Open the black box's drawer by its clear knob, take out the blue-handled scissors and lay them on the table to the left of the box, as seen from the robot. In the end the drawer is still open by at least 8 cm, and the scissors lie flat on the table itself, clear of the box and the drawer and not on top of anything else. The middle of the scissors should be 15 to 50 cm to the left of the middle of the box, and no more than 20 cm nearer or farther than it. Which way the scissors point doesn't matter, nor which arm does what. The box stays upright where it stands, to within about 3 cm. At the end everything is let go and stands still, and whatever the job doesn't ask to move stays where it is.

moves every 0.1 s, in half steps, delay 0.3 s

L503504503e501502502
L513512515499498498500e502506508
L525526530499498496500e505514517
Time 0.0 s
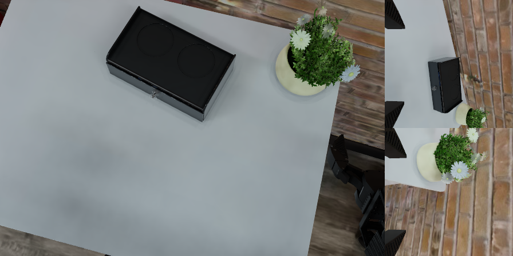C574 R586719311510557582599501486108e571714190 L414692309556558559575495434108e392694202

L543536542500498494500e509520524
L556548551498496492500e513526530
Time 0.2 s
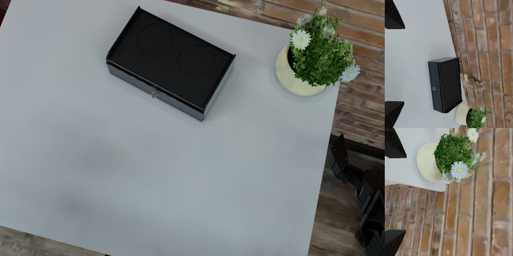C574 R586719311510557582599501486108e571714190 L414693309555558560576495435108e392694202

L572556555496498493500e515528537
L587560557496498493500e516530543
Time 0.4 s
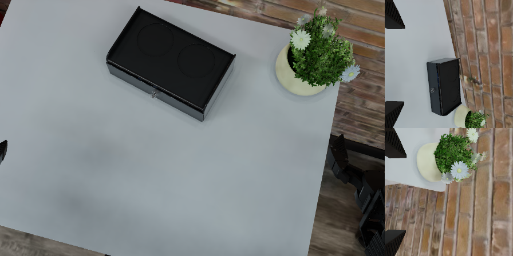C574 R586719311510557582599501486108e571714190 L418697315555557561577494436108e393696205

L600564553495498495500e521530544
L609566546495500497500e522530548
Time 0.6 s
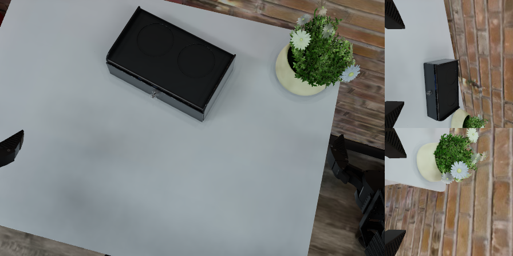C574 R586719311510557582599501486108e571714190 L422701319555557561578492438108e394698207

L617564538496504499500e524528547
L620562526494504502500e524526549
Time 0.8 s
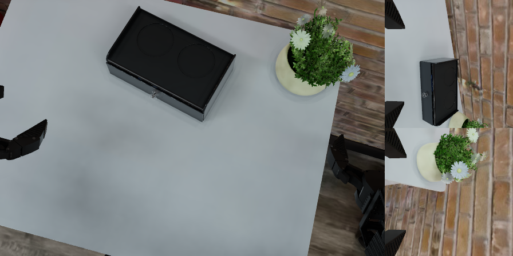C574 R586719311510557582599501486108e571714190 L433710326554557562579490440108e396702213

L617556517493504506500e524522549
L612548508496506507500e523520545
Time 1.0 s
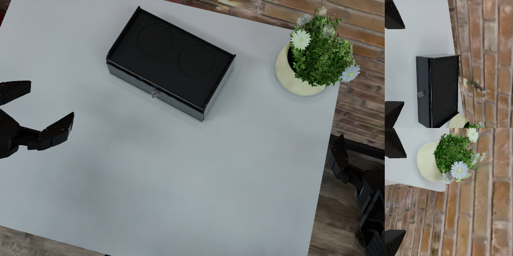C574 R586719311510557582599501486108e571714190 L444716331554558561579489440108e398705217

L604540502498506507500e522516540
L590536495498506507500e517512532
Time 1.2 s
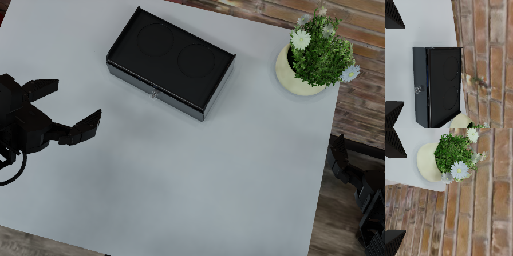C574 R586719311510557582599501486108e571714190 L455723333552561559580490441108e401707222

L571528493500506508500e514510527
L552520492500506506500e512506521
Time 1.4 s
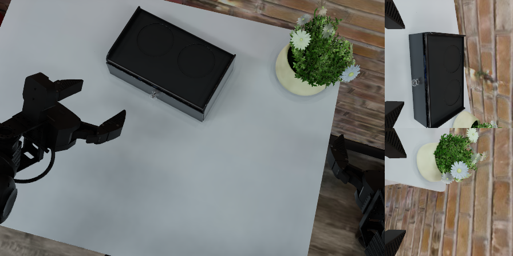C574 R586719311510557582599501486108e571714190 L462726334551562559579491440108e402708225

L531512493e508504514
L513502501e504502507
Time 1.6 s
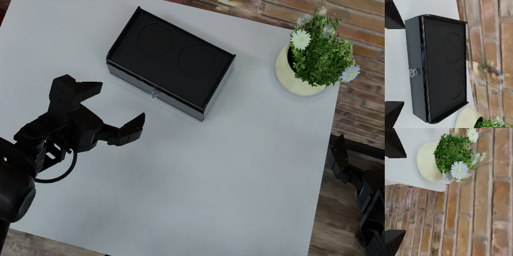C574 R586719311510557582599501486108e571714190 L470730333551564558579493439108e404709228

hold
hold
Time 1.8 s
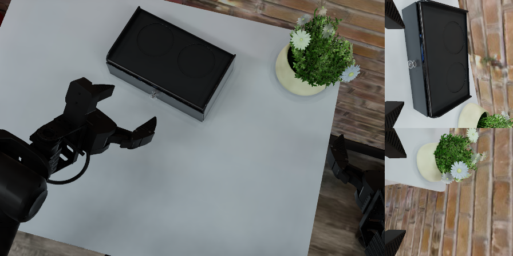C574 R586719311510557582599501486108e571714190 L475731332550565557578494437108e405710229

hold
hold
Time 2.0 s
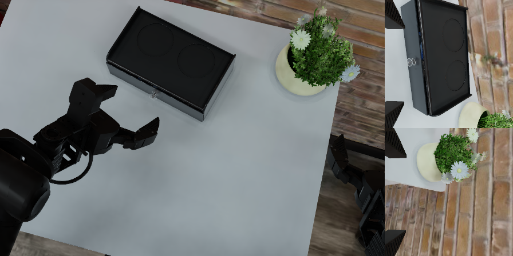C574 R586719311510557582599501486108e571714190 L476732332550565556577495437108e405710230

L502508501492496508485
L504516505482492518485
L513510511478492519469
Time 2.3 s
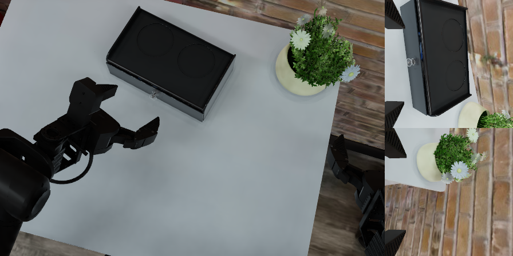C574 R586719311510557582599501486108e571714190 L476731332551565556577495437108e406711231

L511508516478490519476
L496520516472486527466e467440634
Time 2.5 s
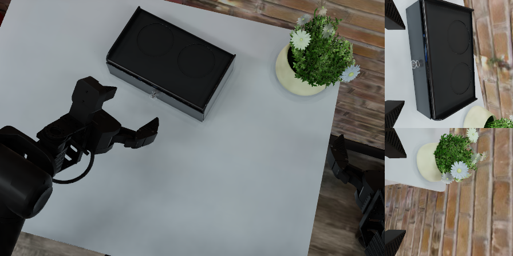C574 R586719311510557582599501486108e571714190 L475735332544573553580496440099e408711237

L494522516465484531476e474428643
L488522518462482534468e471412647
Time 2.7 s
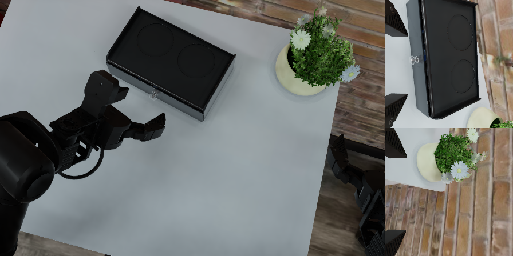C574 R586719311510557582599501486108e571714190 L478735333541576550581496441080e409710245

L480526518458480537478e478404641
L474532520467482530482e484422604
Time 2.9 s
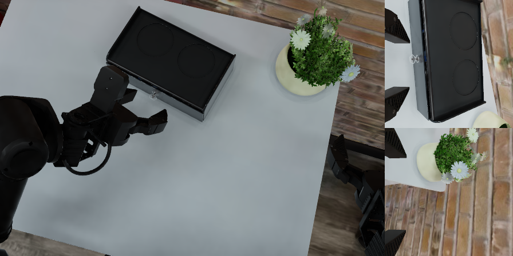C574 R586719311510557582599501486108e571714190 L480737333537580548582496442067e407707251

L476534519481488522490e490448561
L495526512494496508492
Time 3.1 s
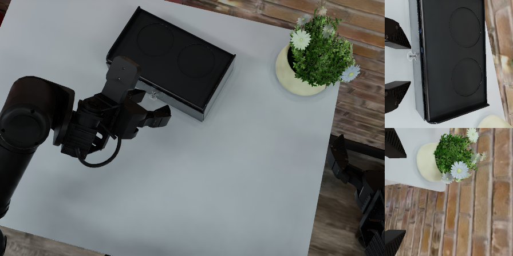C574 R586719311510557582599501486108e571714190 L481737334531586541583497445050e405702261

L508520506498500501495
L504512505500500500465
